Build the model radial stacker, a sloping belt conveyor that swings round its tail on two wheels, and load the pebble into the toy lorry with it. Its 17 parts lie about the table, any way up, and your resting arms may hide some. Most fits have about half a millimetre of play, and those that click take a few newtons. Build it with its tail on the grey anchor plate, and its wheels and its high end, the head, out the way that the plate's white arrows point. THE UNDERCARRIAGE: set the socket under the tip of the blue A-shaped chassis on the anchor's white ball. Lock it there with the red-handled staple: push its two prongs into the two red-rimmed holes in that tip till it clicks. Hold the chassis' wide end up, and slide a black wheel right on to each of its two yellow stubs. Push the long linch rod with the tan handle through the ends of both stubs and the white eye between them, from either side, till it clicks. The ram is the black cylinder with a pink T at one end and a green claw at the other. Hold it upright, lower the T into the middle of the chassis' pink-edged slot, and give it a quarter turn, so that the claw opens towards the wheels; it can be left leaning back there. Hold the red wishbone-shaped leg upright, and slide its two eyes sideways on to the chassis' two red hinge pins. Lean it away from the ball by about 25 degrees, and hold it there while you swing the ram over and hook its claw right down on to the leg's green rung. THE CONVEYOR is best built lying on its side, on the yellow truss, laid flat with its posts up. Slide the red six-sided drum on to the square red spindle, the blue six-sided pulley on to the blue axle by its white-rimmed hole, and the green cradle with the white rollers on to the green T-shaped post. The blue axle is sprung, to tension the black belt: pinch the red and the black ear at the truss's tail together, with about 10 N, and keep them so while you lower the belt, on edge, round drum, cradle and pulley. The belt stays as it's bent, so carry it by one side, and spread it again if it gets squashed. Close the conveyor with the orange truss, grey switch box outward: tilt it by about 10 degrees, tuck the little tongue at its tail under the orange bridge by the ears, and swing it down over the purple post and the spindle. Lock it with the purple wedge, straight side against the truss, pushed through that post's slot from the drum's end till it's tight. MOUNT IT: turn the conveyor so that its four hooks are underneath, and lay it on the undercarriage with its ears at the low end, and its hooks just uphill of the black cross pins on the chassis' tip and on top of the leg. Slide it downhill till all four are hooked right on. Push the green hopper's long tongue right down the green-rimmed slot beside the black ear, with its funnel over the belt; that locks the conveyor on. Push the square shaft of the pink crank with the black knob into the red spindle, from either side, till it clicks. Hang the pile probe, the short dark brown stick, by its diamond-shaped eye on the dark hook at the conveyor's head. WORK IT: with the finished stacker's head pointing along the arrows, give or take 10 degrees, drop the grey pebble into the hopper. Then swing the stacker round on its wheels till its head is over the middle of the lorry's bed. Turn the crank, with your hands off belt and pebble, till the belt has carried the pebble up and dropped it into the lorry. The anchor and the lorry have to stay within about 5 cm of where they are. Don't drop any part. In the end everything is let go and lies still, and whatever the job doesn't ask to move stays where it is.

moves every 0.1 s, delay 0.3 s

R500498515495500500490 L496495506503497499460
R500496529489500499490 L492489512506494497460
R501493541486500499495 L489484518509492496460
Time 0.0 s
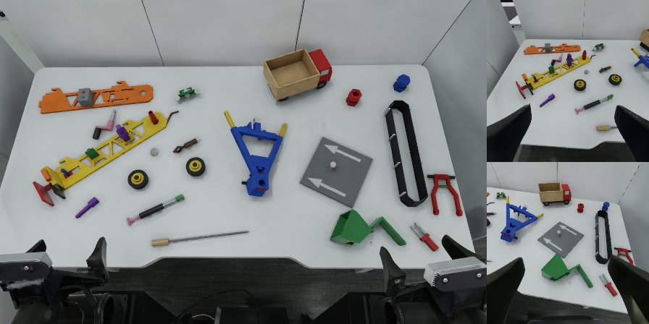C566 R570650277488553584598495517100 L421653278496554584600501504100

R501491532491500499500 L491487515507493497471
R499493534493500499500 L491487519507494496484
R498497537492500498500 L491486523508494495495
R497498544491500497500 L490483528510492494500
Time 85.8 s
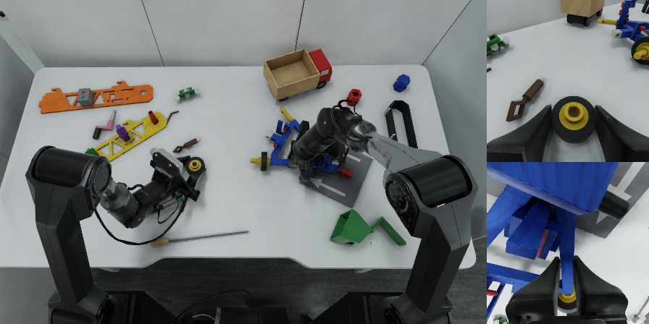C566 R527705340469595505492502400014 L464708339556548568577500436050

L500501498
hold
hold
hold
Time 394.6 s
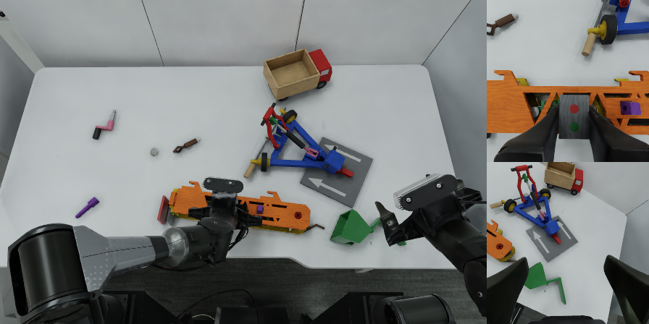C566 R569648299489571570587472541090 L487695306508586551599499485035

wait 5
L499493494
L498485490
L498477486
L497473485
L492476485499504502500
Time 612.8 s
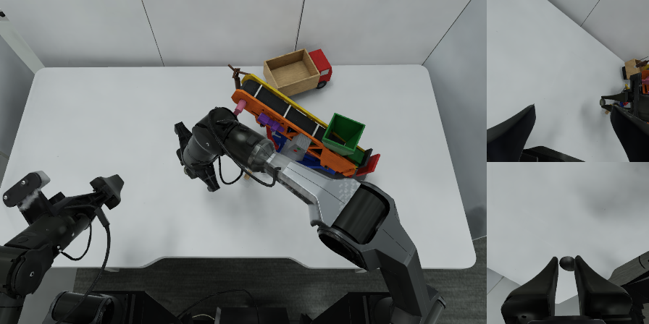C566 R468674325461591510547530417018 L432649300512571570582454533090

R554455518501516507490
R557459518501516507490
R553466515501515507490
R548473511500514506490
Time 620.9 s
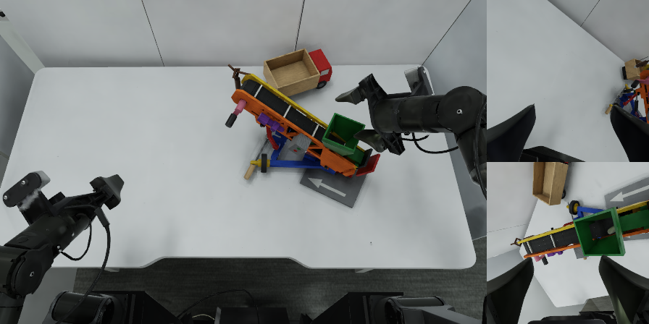C566 R548644337451575544551566444077 L432649300512571570582454533090

R498498503515482491500
R498499503515482490500
R498500504515483490500
R498501504514483490500
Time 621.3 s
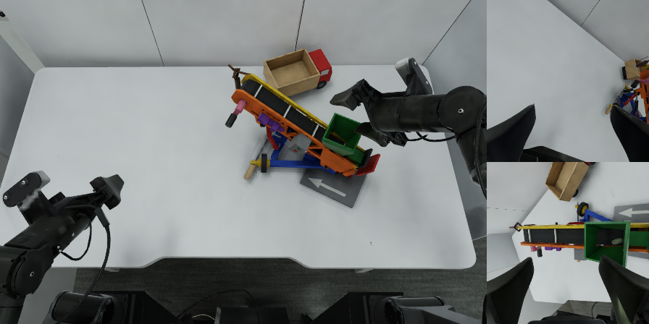C566 R546643337448573544567567467077 L432649300512571570582454533090

R498503505514482491500
R497504505514482491500
R496506506514482491500
R497507506513482490500
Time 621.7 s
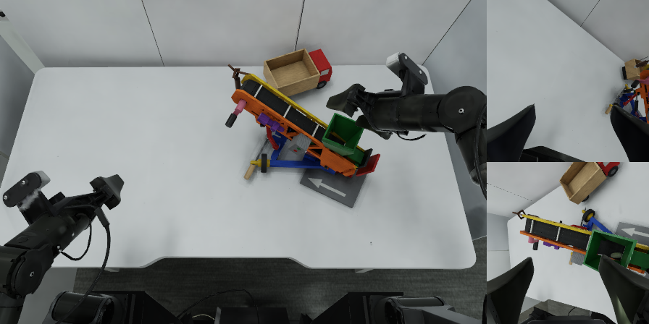C566 R546642338447572545578562492077 L432649300512571570582454533090

R497508506513482490500
R496508506513482490500
R496508507514482491500
R496508508514482491500
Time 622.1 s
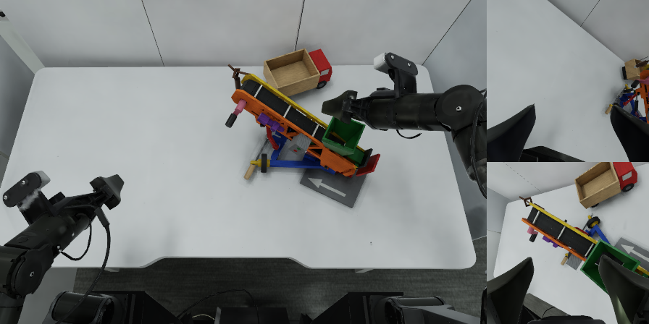C566 R544643339444571543582554518077 L432649300512571570582454533090

R495510508514482491500
R495511508514482491500
R494512508514482491500
R493513508513482491500
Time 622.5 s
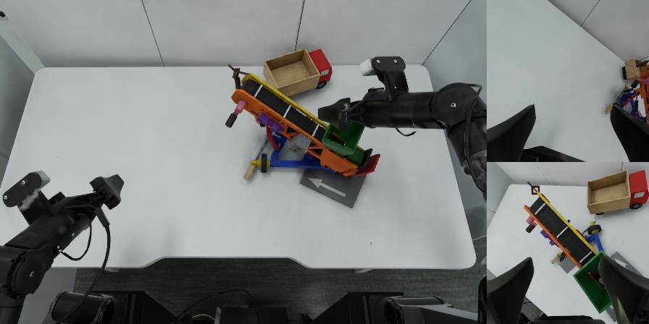C566 R542645341442570541581541543077 L432649300512571570582454533090

R493516508513481491500
R492517508513481491500
R492518508513481492500
R492517508511483493500
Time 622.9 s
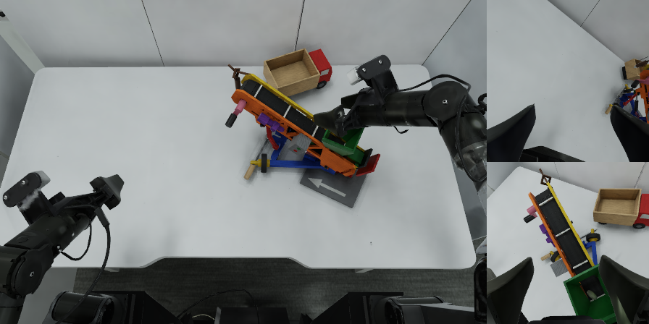C566 R541649343441570539572526564077 L432649300512571570582454533090

R494514507509487494500
R495512506507490496500
R496509506506492497500
R497509505505493498500
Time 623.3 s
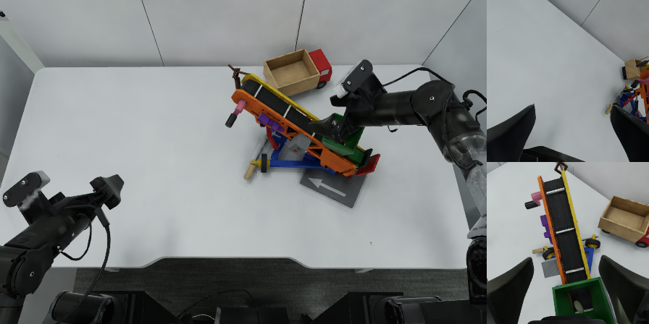C566 R538655344439571534559512580077 L432649300512571570582454533090

R497508505504494498500
R497508505504494498500
R497508505504494498500
R497507504504495498500
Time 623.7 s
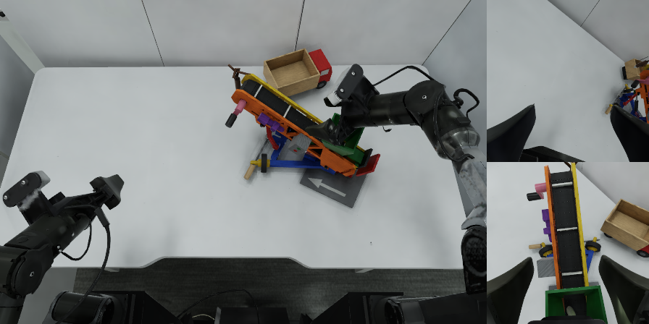C566 R537658345438572532551506586077 L432649300512571570582454533090

R498504503503498499500
R499501503
R500501503
R500501502
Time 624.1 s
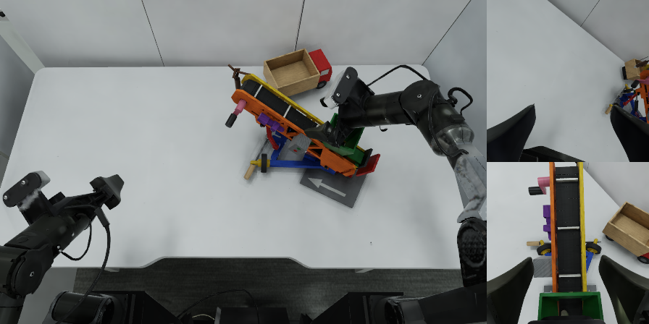C566 R536661346437572530545502589077 L432649300512571570582454533090

hold
hold
hold
hold
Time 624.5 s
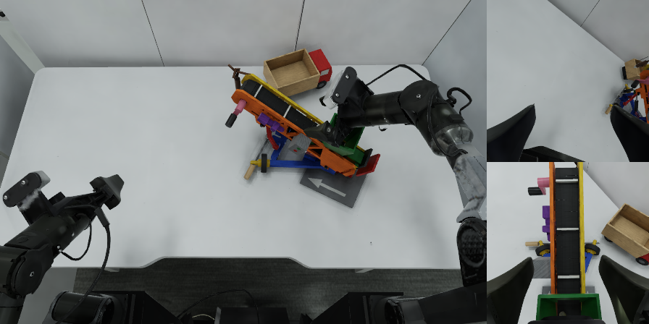C566 R536660347438572531545501589077 L432649300512571570582454533090

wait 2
R494508502
R489513506500500499500
R490512506
R490512506
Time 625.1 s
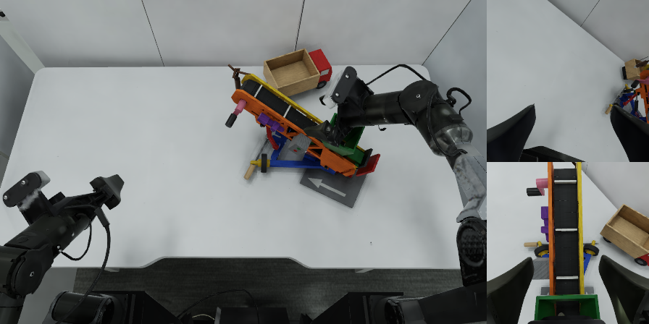C566 R536661347438572531545500589077 L432649300512571570582454533090

R491510505
R491509505
R493508504
R495506504
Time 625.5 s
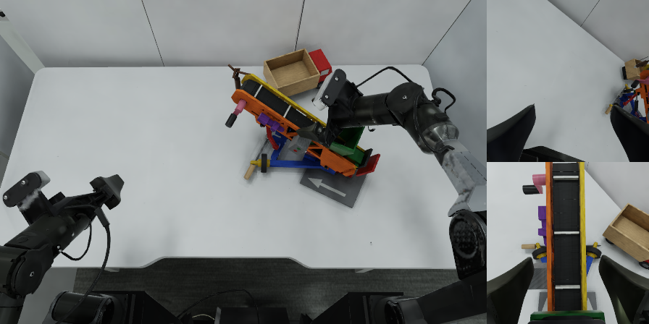C566 R532665349438572531545500589077 L432649300512571570582454533090

R495506503
R495505503
R496504503
R496504503
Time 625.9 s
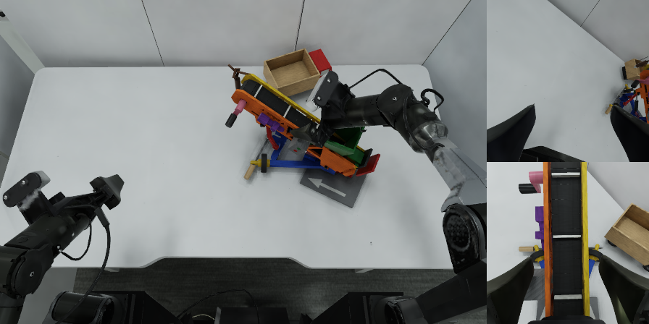C566 R530668350438572531545500589077 L432649300512571570582454533090

R497503503
R498501502501500500485
R499499502501500500485
R500498501501500500491
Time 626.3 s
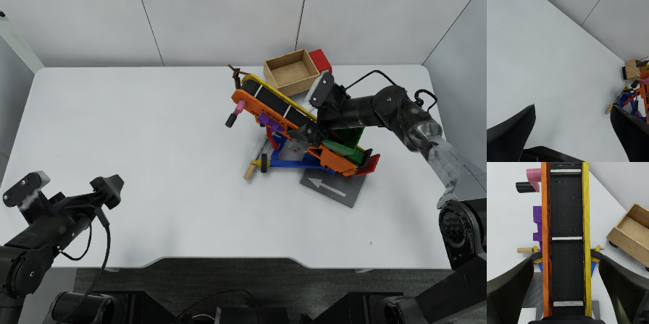C566 R529670351438572531545501589077 L432649300512571570582454533090

hold
hold
hold
hold
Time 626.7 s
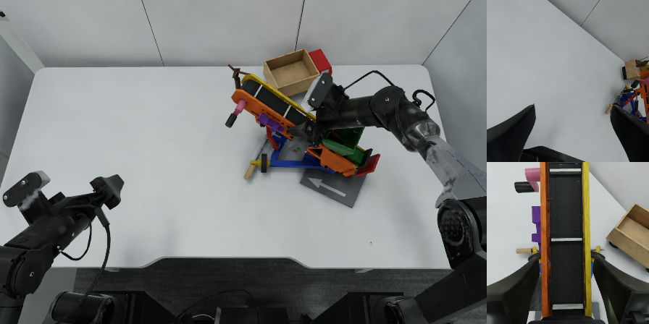C566 R528670351438572531545500589063 L432649300512571570582454533090

R500499500500500500460
R500499500500500500460
R500499501500500500460
R500499501500500500460
R500499500500500500460
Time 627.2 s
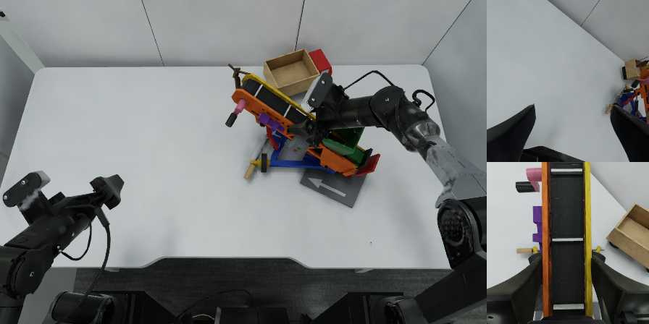C566 R528670351438572531545500589054 L432649300512571570582454533090

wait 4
R504499507501507500490
R507499513501513500490
R511499517500518500490
R513499519500521500490
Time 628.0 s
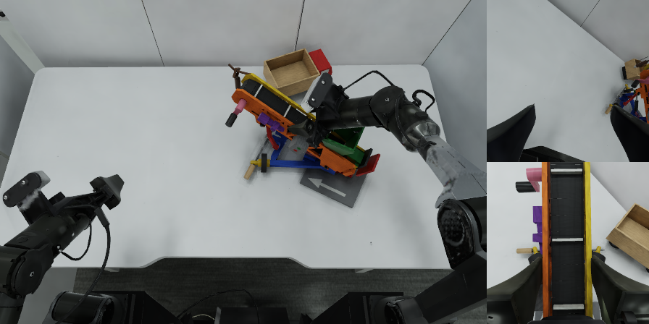C566 R528670351438572531545500589054 L432649300512571570582454533090

R515499518501521500490
R516499517501522500490
R517500516501521500490
R518499515501522500490
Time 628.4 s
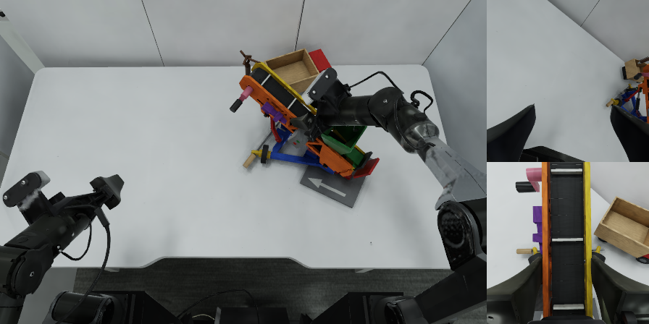C566 R531670356445572541560501580054 L432649300512571570582454533090

R519499514501521500490
R518499513501520500490
R514499509501515500490
R513499507501513500490
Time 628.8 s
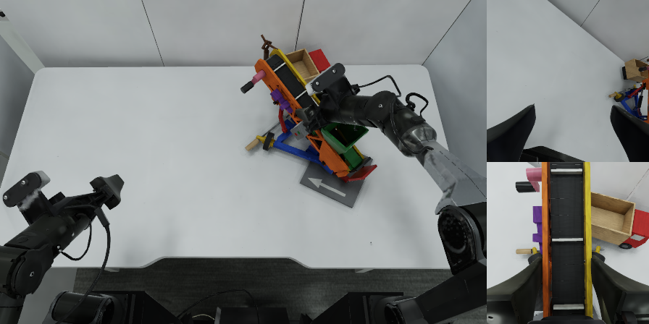C566 R535670360454572551574500567054 L432649300512571570582454533090

R512499506501511500490
R511499506501511500490
R510499505501509500490
R510500504501509500490
